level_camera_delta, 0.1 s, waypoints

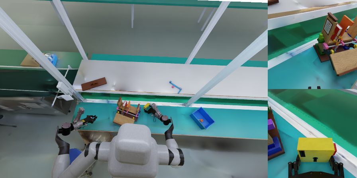R 168 1178 419, -57 50 65, 76 1 65, 69. L -341 1033 277, 58 62 53, 76 -18 -63, 14. Camera 1196, 1 87 49, 100 -2 0

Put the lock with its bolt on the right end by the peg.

R497502503501500500502 L500500500501500501499
